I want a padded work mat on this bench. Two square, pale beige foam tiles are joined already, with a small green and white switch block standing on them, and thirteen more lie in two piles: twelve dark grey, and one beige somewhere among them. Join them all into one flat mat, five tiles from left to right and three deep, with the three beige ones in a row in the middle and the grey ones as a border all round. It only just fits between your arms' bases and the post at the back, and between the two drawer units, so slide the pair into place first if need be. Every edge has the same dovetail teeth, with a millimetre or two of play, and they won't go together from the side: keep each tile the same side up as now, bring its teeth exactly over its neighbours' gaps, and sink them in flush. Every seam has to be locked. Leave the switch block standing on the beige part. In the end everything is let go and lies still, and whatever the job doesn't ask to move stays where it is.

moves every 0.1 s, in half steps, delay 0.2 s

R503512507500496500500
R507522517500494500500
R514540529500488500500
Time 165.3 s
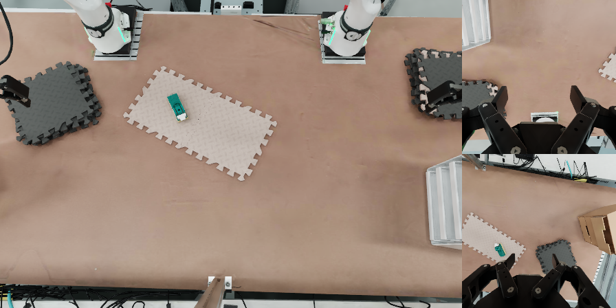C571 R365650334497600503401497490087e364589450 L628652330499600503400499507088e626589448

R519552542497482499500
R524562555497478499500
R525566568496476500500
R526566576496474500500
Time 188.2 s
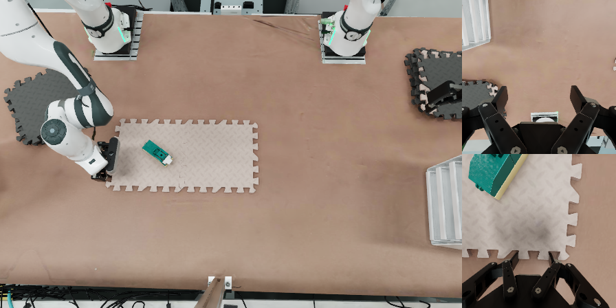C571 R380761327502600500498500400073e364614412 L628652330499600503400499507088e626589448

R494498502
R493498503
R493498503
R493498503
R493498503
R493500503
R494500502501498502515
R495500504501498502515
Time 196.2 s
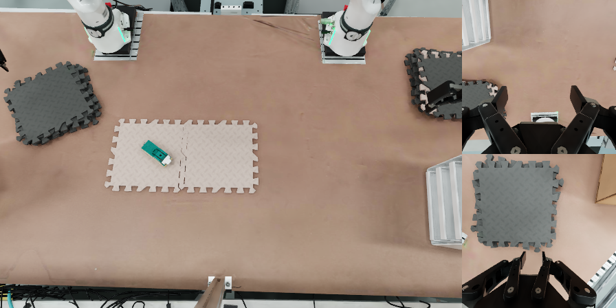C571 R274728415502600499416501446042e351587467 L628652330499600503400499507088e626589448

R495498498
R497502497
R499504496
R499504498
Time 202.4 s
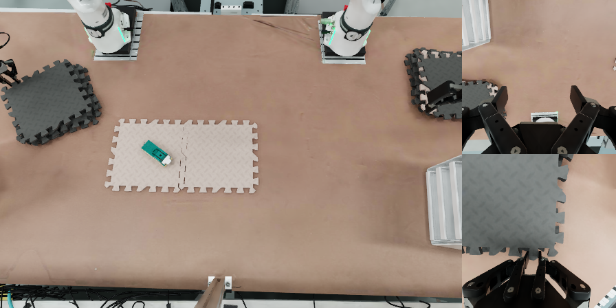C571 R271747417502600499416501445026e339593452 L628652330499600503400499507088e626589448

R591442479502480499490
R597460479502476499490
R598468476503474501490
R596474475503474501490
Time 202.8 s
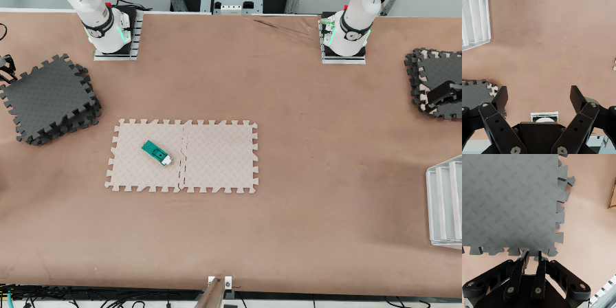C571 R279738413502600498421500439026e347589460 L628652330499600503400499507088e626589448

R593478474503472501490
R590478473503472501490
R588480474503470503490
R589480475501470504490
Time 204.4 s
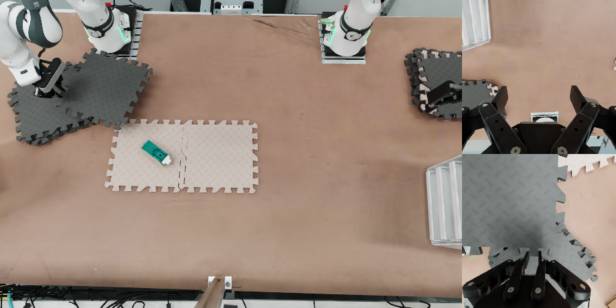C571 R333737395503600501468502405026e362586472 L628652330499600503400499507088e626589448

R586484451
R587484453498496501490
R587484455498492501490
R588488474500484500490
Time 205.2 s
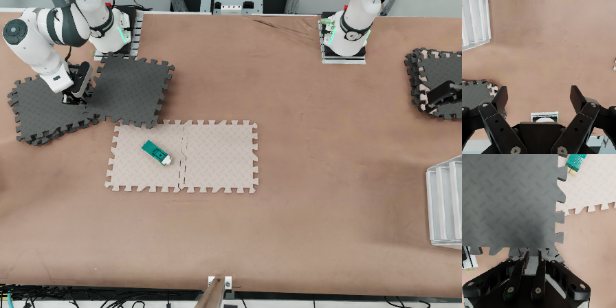C571 R359736388502600500482501402026e365586471 L628652330499600503400499507088e626589448

R571530532498478501490
R565540513496486501490
R560546500498494501490
R550544491
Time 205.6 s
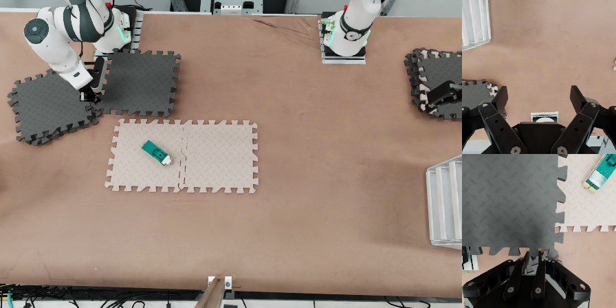C571 R369739393502600501495501400026e366586471 L628652330499600503400499507088e626589448

R540546486
R533542485
R529536482
R526530479
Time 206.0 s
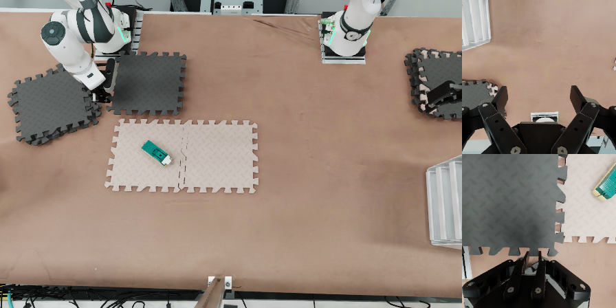C571 R375745395501600500498500400026e367587464 L628652330499600503400499507088e626589448

R524524480
R520522481
R517520483
R515520483
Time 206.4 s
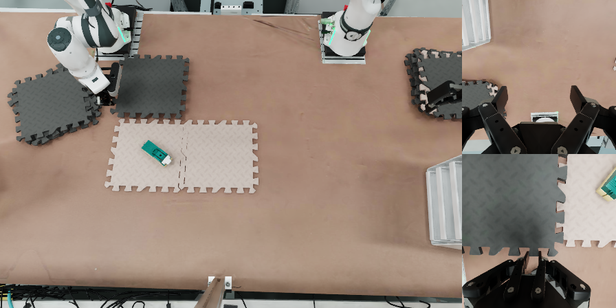C571 R377750394502600500497500400026e367588456 L628652330499600503400499507088e626589448

R513520484
R511516485
R509510486
R509506484
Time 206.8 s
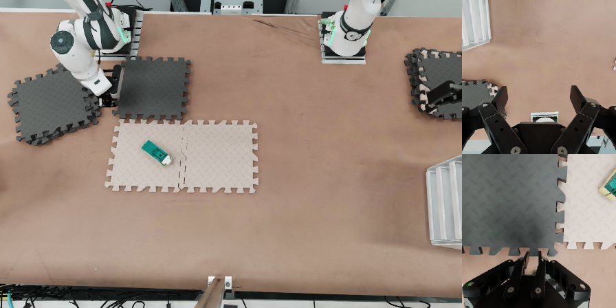C571 R378753394502600500496501400026e368589452 L628652330499600503400499507088e626589448

R509502484
R509500484
R507500484
R506500487
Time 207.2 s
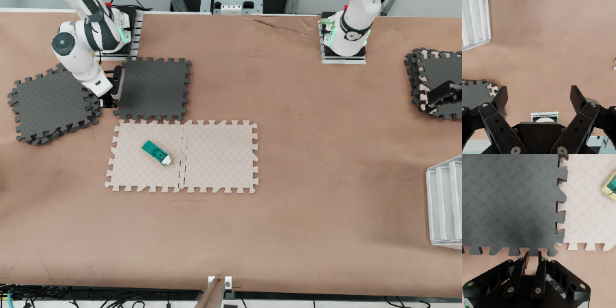C571 R378754394502600501496501400026e368589450 L628652330499600503400499507088e626589448

R503502492
hold
hold
R497500503
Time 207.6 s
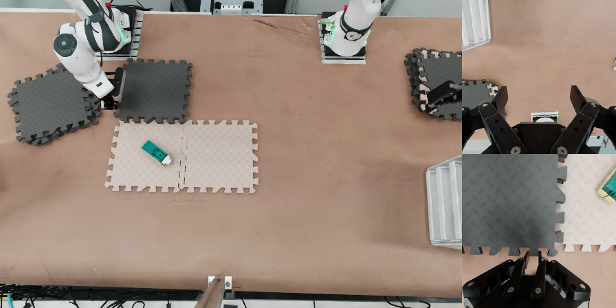C571 R379753392502600500496500400026e368590450 L628652330499600503400499507088e626589448

R497498503
hold
hold
hold
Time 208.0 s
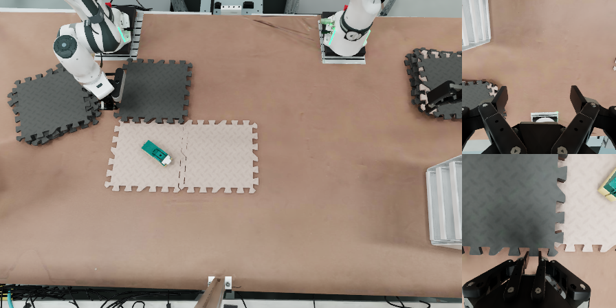C571 R379754392501600501496501400026e367590449 L628652330499600503400499507088e626589448

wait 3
R497498499
R496498500500498500490
R496500500
R497504499
R497508499
R497512499
R497516499
R500520500
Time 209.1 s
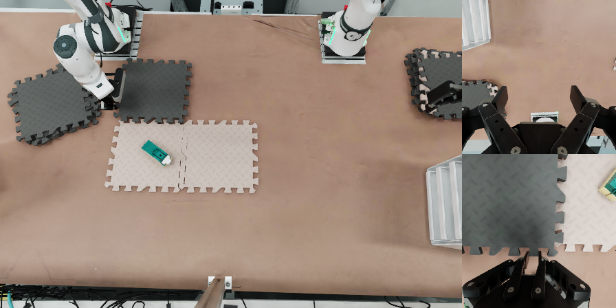C571 R379754392501600501496501400026e367590449 L628652330499600503400499507088e626589448

R502522499
R504522499
R505520496
R505516496
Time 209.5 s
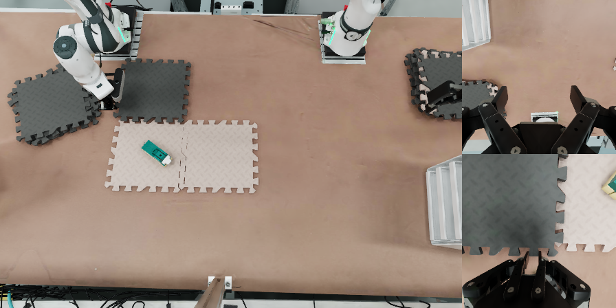C571 R378755392501600502497502400026e367590448 L628652330499600503400499507088e626589448

R506514493497502499514
R504512494497502499509
R505512496497502499509
R505512496
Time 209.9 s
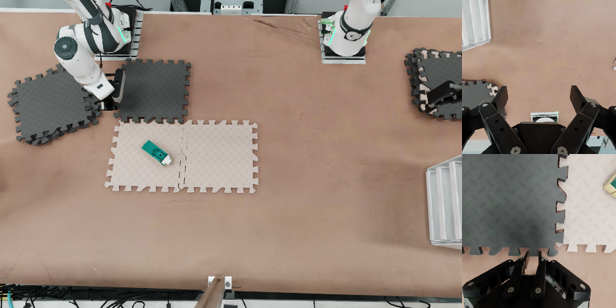C571 R378756392501600501497501400029e367591446 L628652330499600503400499507088e626589448

R504510499
R502506499
hold
hold
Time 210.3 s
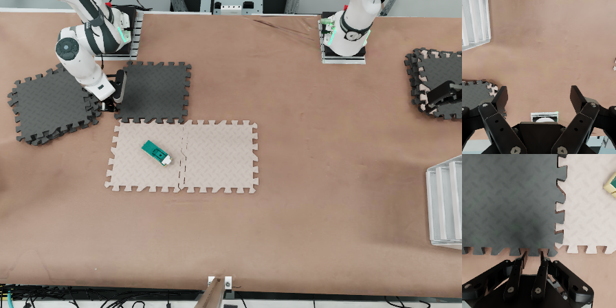C571 R379757392501600501497501400034e367591444 L628652330499600503400499507088e626589448

R499496498
R500494500
R498496501
R498496501
R496504501
R492512501
R492512501
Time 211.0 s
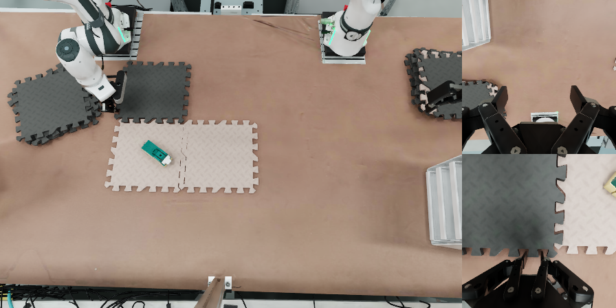C571 R379758392501600501497501400034e367592443 L628652330499600503400499507088e626589448

R495512504
R504510505
R510508504
R514506503
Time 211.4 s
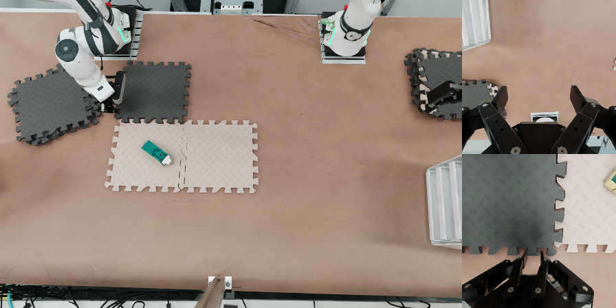C571 R377758391501600500496500400034e367592443 L628652330499600503400499507088e626589448

R513506501
R513504501
R513504499
R513504499
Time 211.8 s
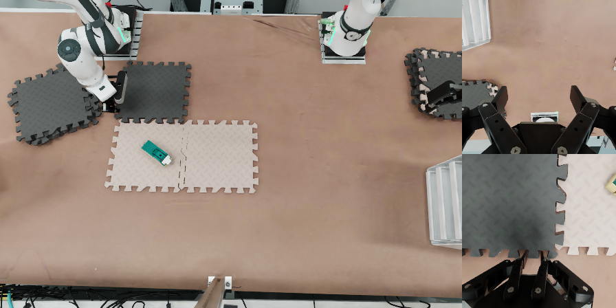C571 R379758392501600500497500400034e368592442 L628652330499600503400499507088e626589448

R514506499
R514506499
R515506500
R515506500
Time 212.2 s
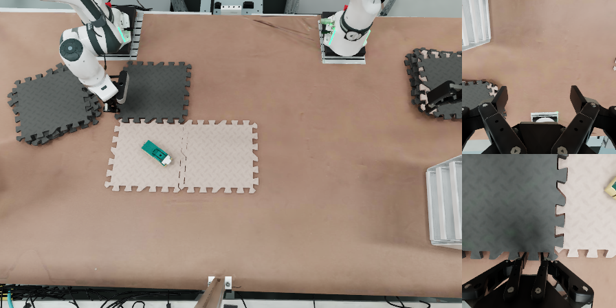C571 R381758392501600500496500400034e368592443 L628652330499600503400499507088e626589448

R515506500
R511506500
R508506499
R500504500502500499505
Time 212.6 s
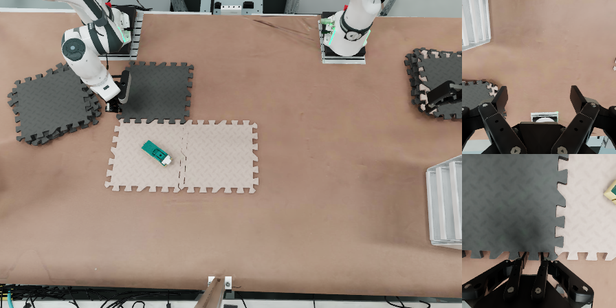C571 R383758392501600500496500400034e369592443 L628652330499600503400499507088e626589448

R496502500502500499505
R496482500502500499507
R496464500
R496430500
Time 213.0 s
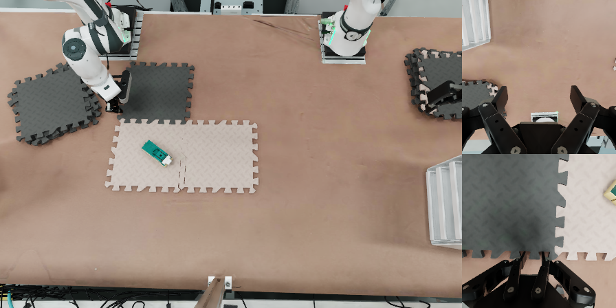C571 R383758392501600500496500400040e369592443 L628652330499600503400499507088e626589448

R494400502
R494410502
R494430507
R494460513
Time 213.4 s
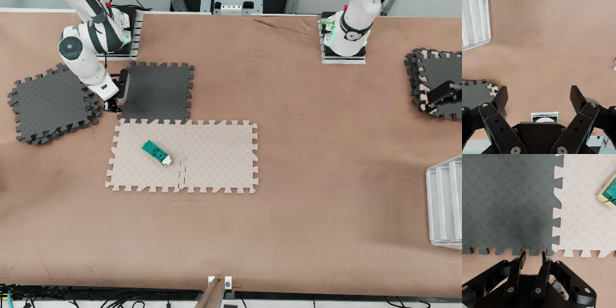C571 R383752391501600501496501400042e368590449 L628652330499600503400499507088e626589448

R495484521
R496498523
R497498520
R497496514
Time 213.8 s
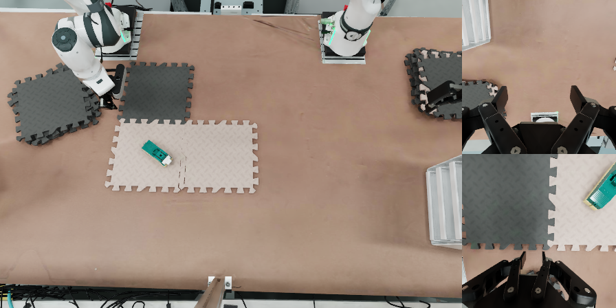C571 R383745390500600500496500400042e368588459 L628652330499600503400499507088e626589448

R497494508
R496492501
R497492499
R499494498
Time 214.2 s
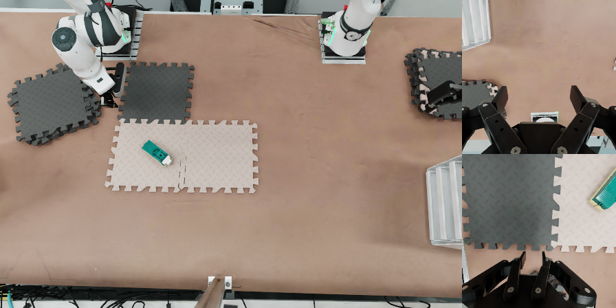C571 R383746392501600501497501400042e368587460 L628652330499600503400499507088e626589448

hold
hold
hold
R503504501
